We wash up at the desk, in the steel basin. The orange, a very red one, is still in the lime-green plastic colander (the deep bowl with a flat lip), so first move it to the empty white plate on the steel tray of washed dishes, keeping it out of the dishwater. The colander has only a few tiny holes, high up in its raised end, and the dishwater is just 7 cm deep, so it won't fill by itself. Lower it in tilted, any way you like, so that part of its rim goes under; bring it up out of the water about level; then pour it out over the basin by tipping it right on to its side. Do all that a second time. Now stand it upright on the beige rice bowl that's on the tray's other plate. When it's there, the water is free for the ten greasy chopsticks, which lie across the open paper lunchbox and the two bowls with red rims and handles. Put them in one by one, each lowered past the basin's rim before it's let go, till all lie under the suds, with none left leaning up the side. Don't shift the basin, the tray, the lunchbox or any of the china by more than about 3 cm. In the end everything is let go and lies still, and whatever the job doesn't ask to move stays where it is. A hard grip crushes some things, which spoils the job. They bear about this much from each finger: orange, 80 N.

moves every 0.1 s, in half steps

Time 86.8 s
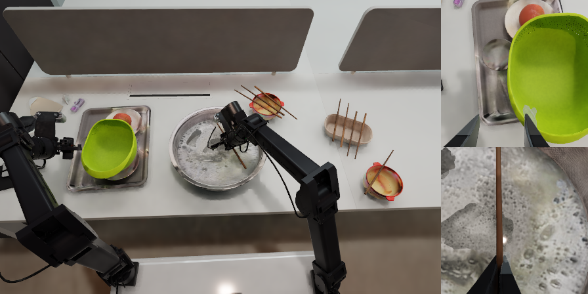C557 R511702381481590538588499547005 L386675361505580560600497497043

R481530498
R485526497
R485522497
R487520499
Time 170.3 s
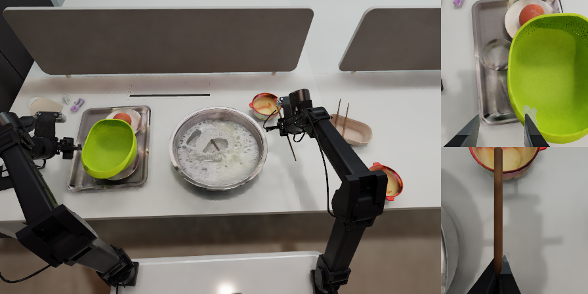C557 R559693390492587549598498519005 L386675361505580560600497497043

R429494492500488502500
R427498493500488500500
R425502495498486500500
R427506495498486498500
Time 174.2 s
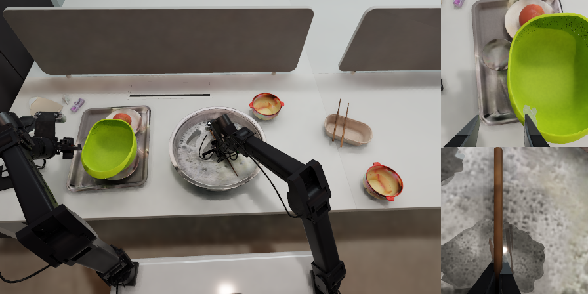C557 R503713382478587544588498548005 L386675361505580560600497497043

R500488500500500502522
R500476500500500502522
R520456496498500500514
R538438494
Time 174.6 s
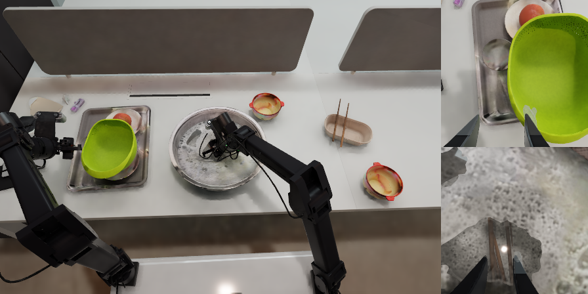C557 R504710381478587544588498547026 L386675361505580560600497497043

R552430493
R556432496
R560444494500500500500
R564454493500502500500
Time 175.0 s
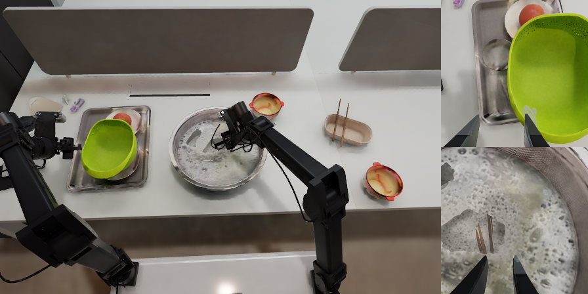C557 R515698382479587545589499545026 L386675361505580560600497497043

R567462498500504500500
R570468504498506500500
R573478507498510498500
R575486509498512498500
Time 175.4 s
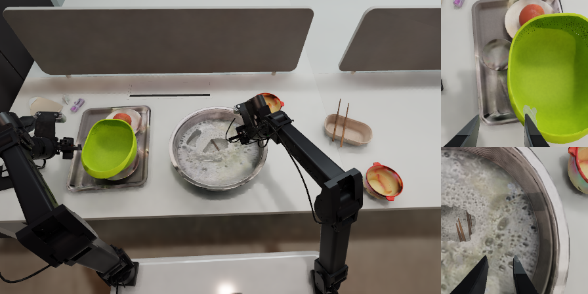C557 R526693384481587546591499541026 L386675361505580560600497497043

R576492511500512500500
R576494513500512500500
R573494515500512502500
R571494518500514502500
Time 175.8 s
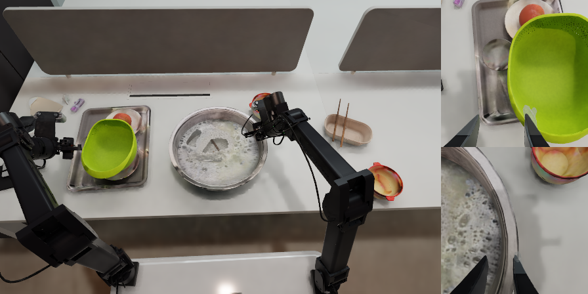C557 R542693387487587547595498530026 L386675361505580560600497497043

R571496518500514502500
R571496516502514500500
R571498516502512500500
R573498517502512500500
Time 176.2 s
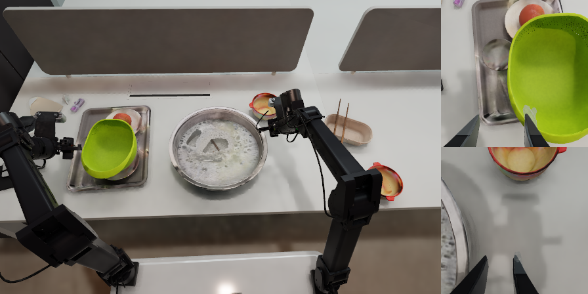C557 R556694391492587548598498520026 L386675361505580560600497497043

R573500517502514502500
R573504515500514502500
R571506516500514502500
R571508518500512500500
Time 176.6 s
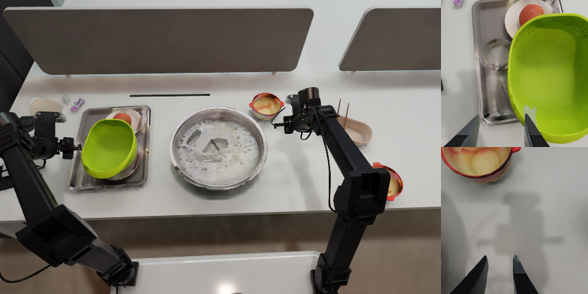C557 R571695394497587549600498509026 L386675361505580560600497497043

R570508520500512500500
R570506520500512502500
R571506518500514502500
R571506518500514502500
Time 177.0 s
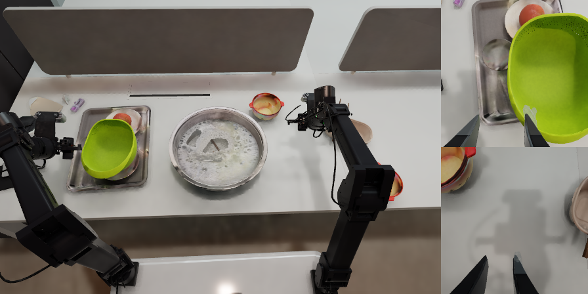C557 R585697398502587549600498499026 L386675361505580560600497497043

R572508520502514500500
R571508518500514500500
R571508518500514500500
R573506517500514500500
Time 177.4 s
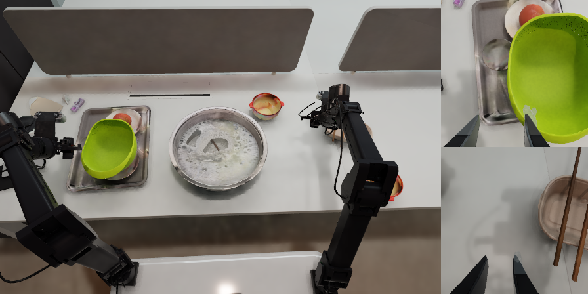C557 R597698401507587549599498490026 L386675361505580560600497497043

R575508515500514500500
R575510515500514502500
R572508513498514502500
R570508514498514502500
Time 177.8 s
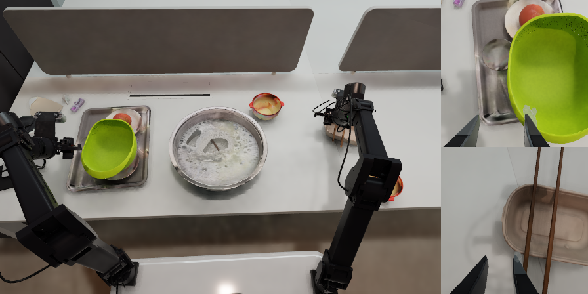C557 R613700405512586549598498479026 L386675361505580560600497497043

R568508514498514502500
R570510514498514502500
R544508505498510500500
R537508502498508500500
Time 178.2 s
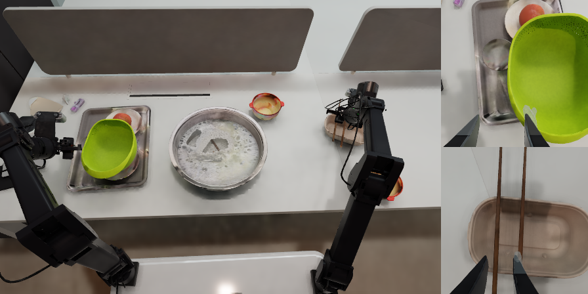C557 R625702408516587547596498470026 L386675361505580560600497497043

R537508509500508500500
R530508508500506502500
R527514502498506502500
R521516504
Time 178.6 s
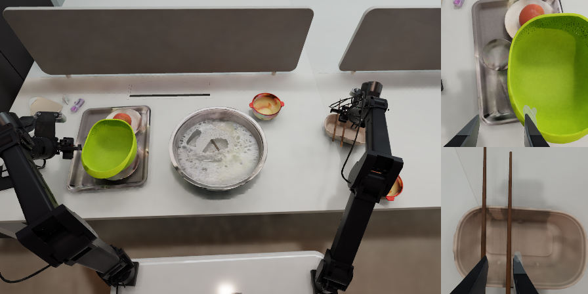C557 R630704410518587547594498467026 L386675361505580560600497497043

R515516503
R509516502500502502500
R507512505
R505512505
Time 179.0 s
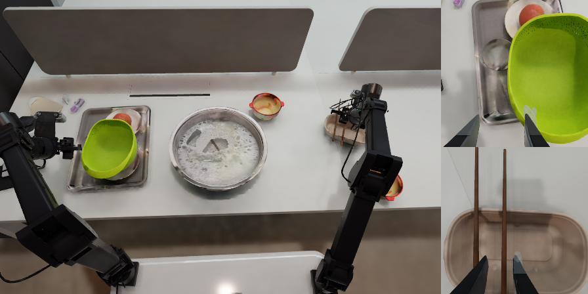C557 R631707410518587546594498466026 L386675361505580560600497497043

R505512503
R504514501
R502514502
R500514502
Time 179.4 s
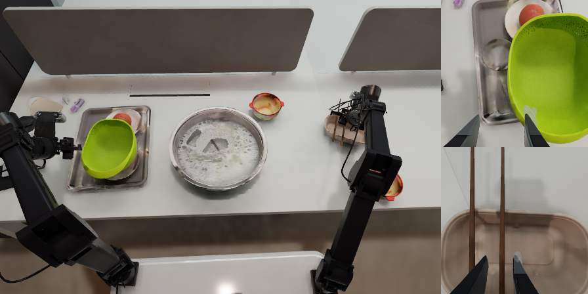C557 R632709411518587546594498466026 L386675361505580560600497497043

R500508502
R500504502
hold
hold
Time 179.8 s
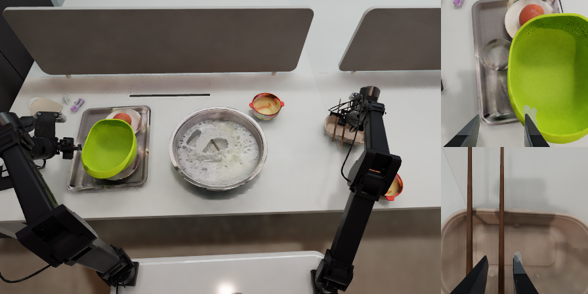C557 R632711411518587546594498466026 L386675361505580560600497497043

hold
hold
hold
hold
hold
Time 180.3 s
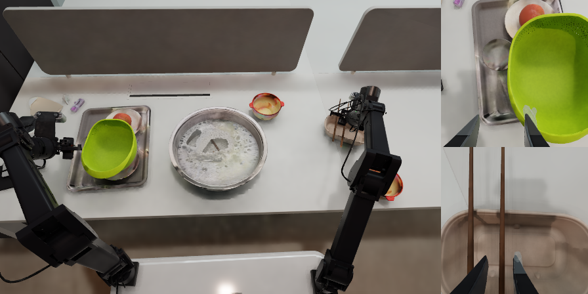C557 R632710411518587546594499466026 L386675361505580560600497497043

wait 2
R500526500498500500495
R498550500498502500495
R498548500498502500492
R500530500500502498492
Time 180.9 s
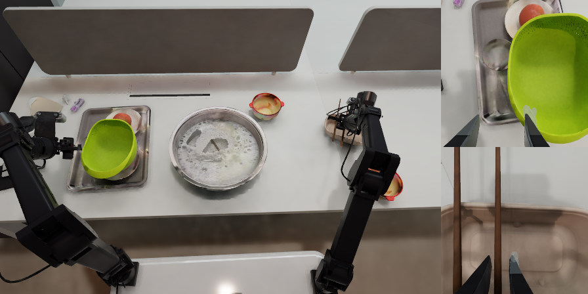C557 R632718411517588545594499465018 L386675361505580560600497497043

R501504504504500497492
R500498502502500498493
R500494502502500498494
R500494500502500498495
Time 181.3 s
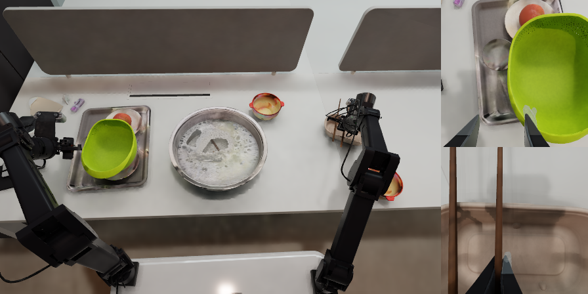C557 R632719411518587545594499465006 L386675361505580560600497497043

R500492500502500498495
R500492500502500498495
R491450498
R483410495500496500500
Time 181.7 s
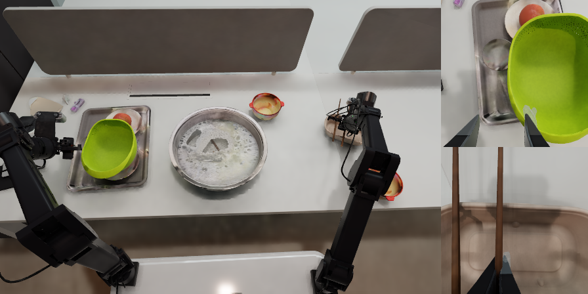C557 R632714411518587545594498465005 L386675361505580560600497497043

R461412490500492500506
R443444483500488500500
R428482478496484501500
R426492479496484501500
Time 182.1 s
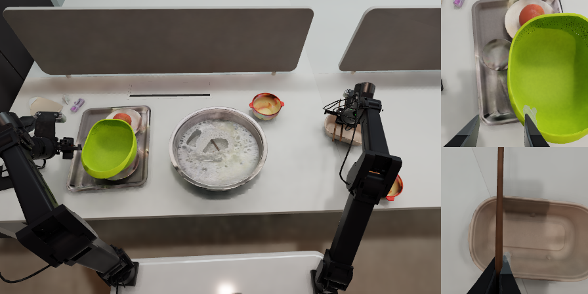C557 R622704408516587546596498471005 L386675361505580560600497497043

R429486482500484500500
R429482484502484500500
R429484484502484502500
R427486485502482502500
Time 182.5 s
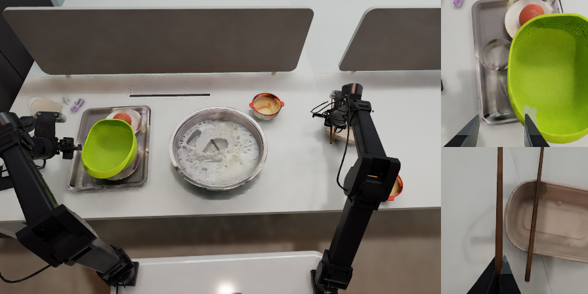C557 R608701404511587548598498481005 L386675361505580560600497497043

R427486485502482500500
R427486485500484500500
R427486485500484500500
R431488482500484500500
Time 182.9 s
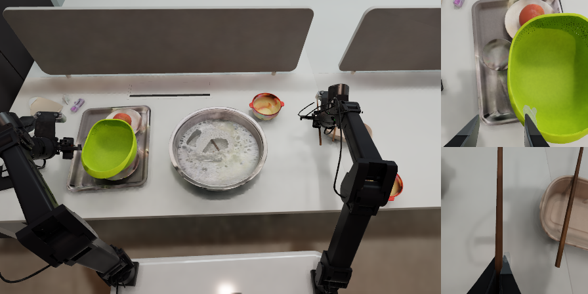C557 R595698401506587549600498491005 L386675361505580560600497497043

R430490480500484500500
R429488482500484500500
R429488482500484500500
R428488480500484500500
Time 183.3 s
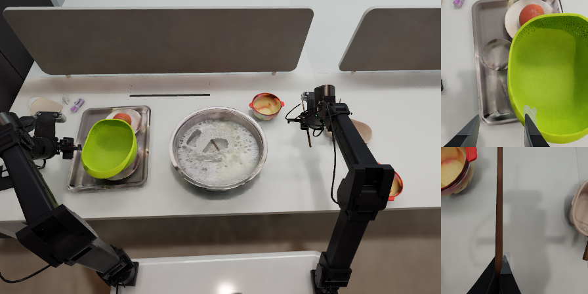C557 R581696398500587550600499501005 L386675361505580560600497497043

R430492478498486500500
R430494478498486500500
R430496478498486500500
R432496477498486500500
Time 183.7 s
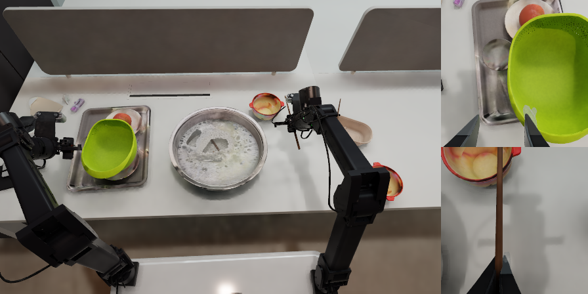C557 R567694394495587550599499512005 L386675361505580560600497497043

R432496477498486498500
R432498476498486498500
R430500476498486500500
R430500476498486500500
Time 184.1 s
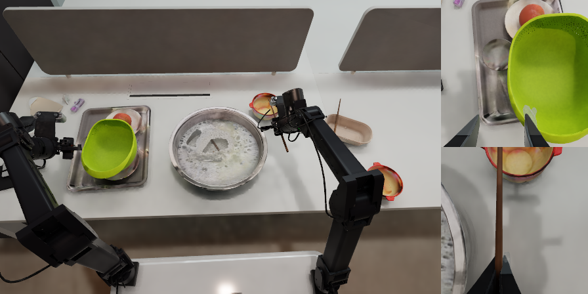C557 R554693390490587549598499522005 L386675361505580560600497497043

R430502478500486500500
R432502476500484500500
R432502477500486500500
R430502480500486500500
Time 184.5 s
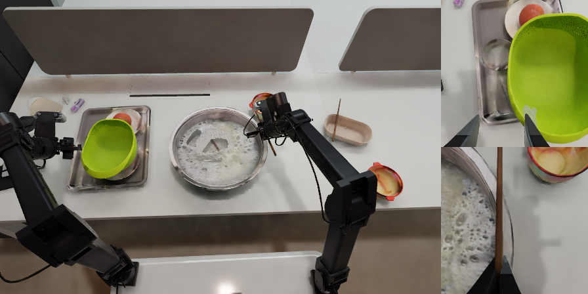C557 R540693385485587548595499532005 L386675361505580560600497497043

R428502480500486500500
R429502482500486500500
R431508482498486498500
R432514479498486498500
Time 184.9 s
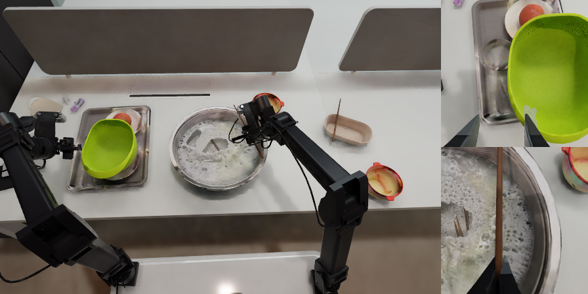C557 R527692382480586547591499541005 L386675361505580560600497497043

R434526479498488498500
R437534481498490498500
R443544483498492500500
R452554484
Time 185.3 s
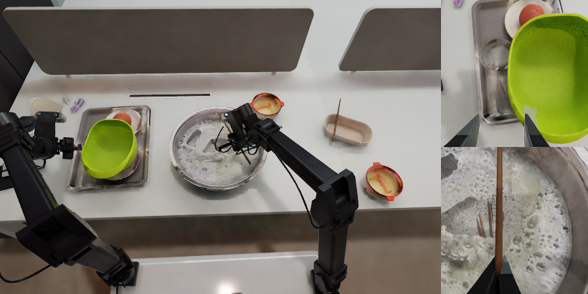C557 R515698378477587544588499547005 L386675361505580560600497497043

R472540492
R478538494
R480538494
R487536495
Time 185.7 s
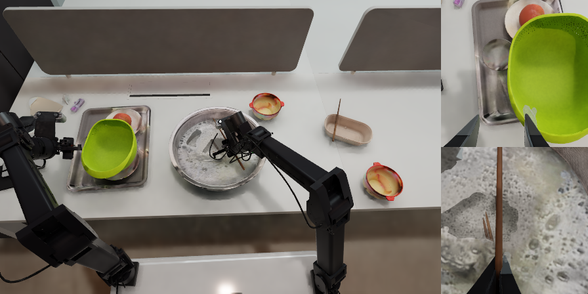C557 R511704376477587544588499548005 L386675361505580560600497497043

R486534493
R489530496
R489530496
R489526496
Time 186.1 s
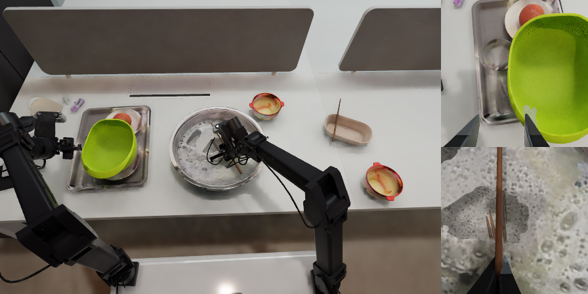C557 R509708375477587544588499548005 L386675361505580560600497497043

R491524498
R493524495
R495520497
R495520497
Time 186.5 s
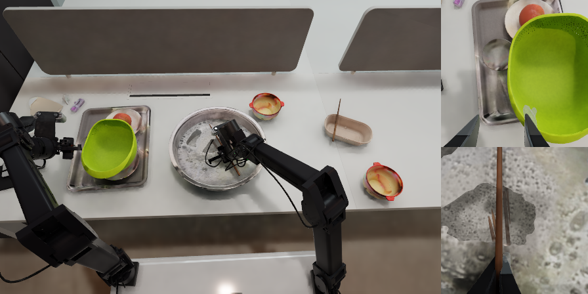C557 R508710374477587544588499548005 L386675361505580560600497497043

R493522497
R493522495
R495516497
R500512500
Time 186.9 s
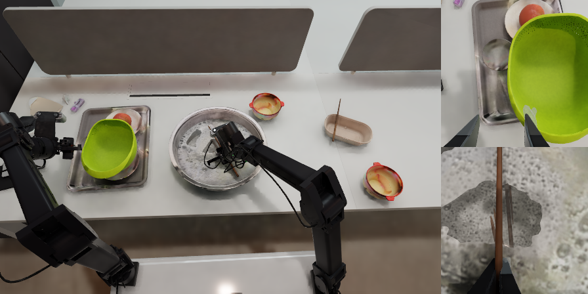C557 R507712374477586544588499548005 L386675361505580560600497497043

R502510500
R502510500
R502508500
R500506500
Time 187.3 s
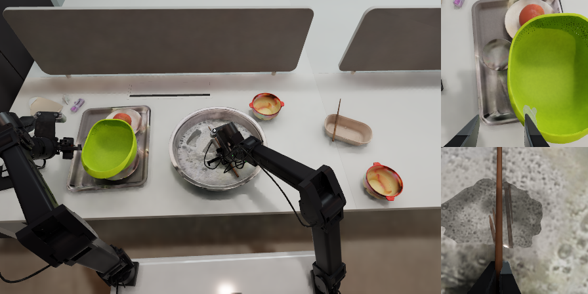C557 R507713374477587544588499547005 L386675361505580560600497497043

hold
hold
hold
hold
R500488500500498500522
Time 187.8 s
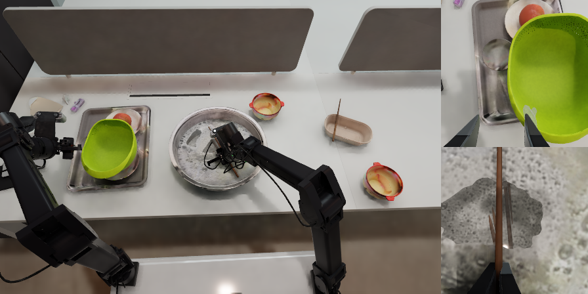C557 R507713374477587544588499547009 L386675361505580560600497497043

R500476498500498500522
R514454507500498500514
R528436517
R539428522
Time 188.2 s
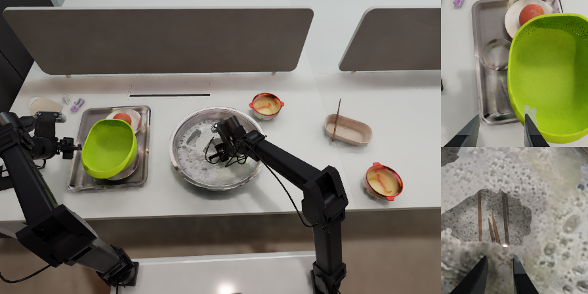C557 R510706376477587544588499547026 L386675361505580560600497497043

R546432523500500500500
R551444520500502498500
R555448519500504498500
R561458520500506500500
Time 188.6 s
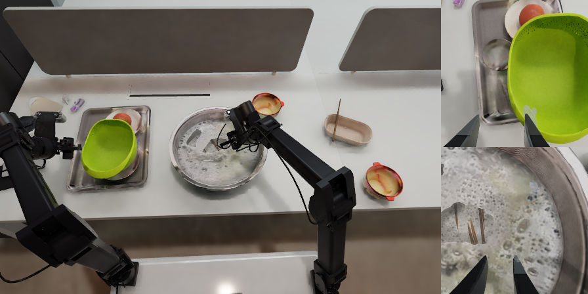C557 R520696382480587545590498544026 L386675361505580560600497497043

R564464521500508502500
R567476519500510502500
R570482520502512500500
R569488518502512500500
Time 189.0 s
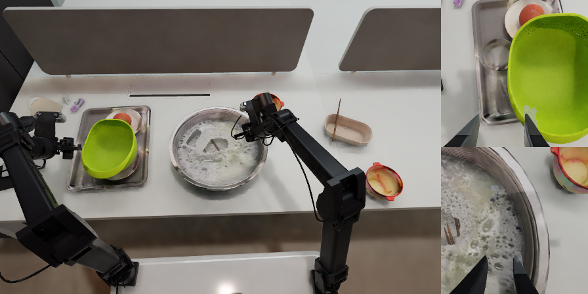C557 R533693387484586547593498536026 L386675361505580560600497497043

R571492518502512500500
R572494520502514502500
R570492522502514502500
R570494522502514502500
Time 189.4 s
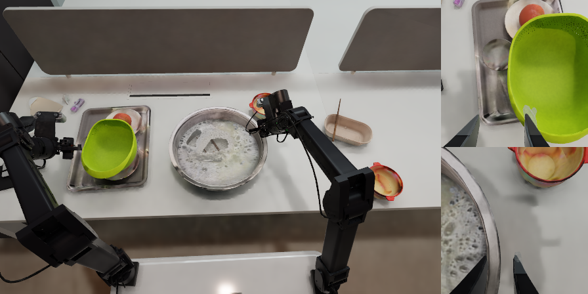C557 R545693390488586549596498527026 L386675361505580560600497497043

R570496520502514502500
R570498520504512501500
R570498520504512501500
R570498522504514501500
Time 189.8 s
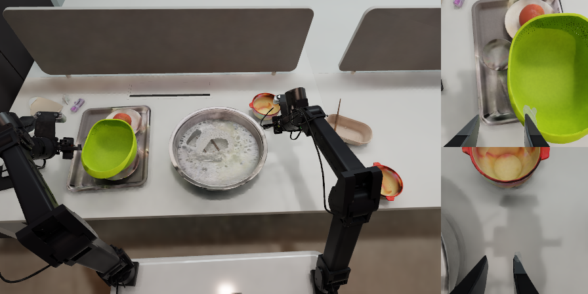C557 R561694395494586551599497515026 L386675361505580560600497497043

R568500523502514502500
R568506523502514502500
R568508523502514502500
R568506523502514502500
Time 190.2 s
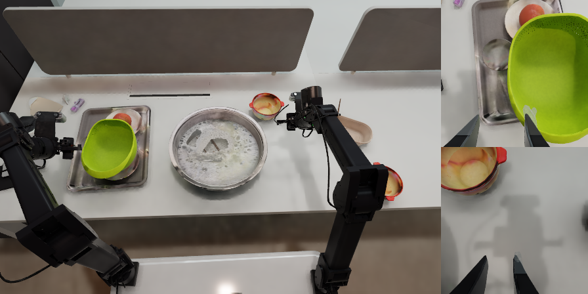C557 R574696399500585552600497504026 L386675361505580560600497497043

R568506524502514502500
R568506524502514502500
R568506524502514502500
R568506523502514502500
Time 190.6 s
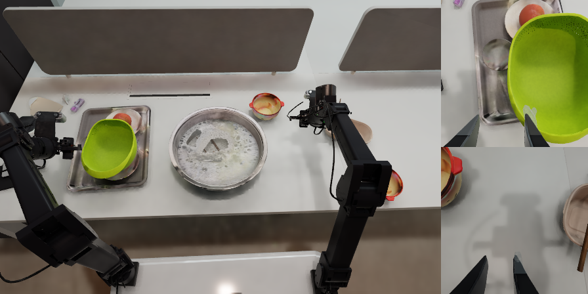C557 R588698403505585553600497494026 L386675361505580560600497497043

R570506522504514501500
R570506524504514501500
R570504524504514501500
R570504524502514502500
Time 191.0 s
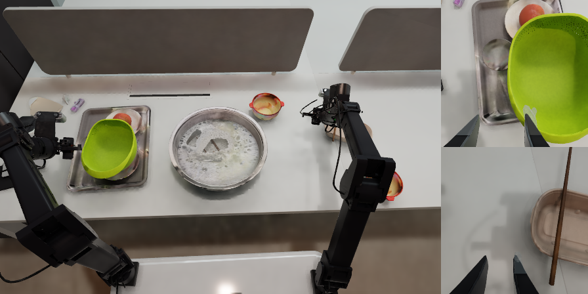C557 R602700407511584553599497484026 L386675361505580560600497497043

R570504524502516502500
R570508520500516502500
R567508517500516502500
R541504510500510500500
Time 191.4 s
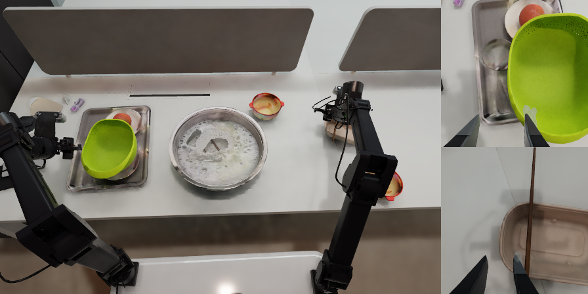C557 R614702412515583553597498475026 L386675361505580560600497497043

R537506509500508500500
R537506511500508500500
R528506508
R526512505500506502500
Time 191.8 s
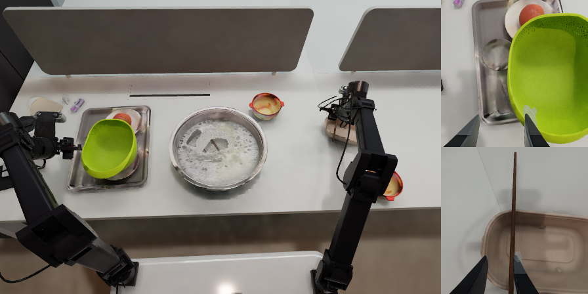C557 R620703414518583552595498470026 L386675361505580560600497497043

R518514508
R516514509
R510512508
R508508509502502500500
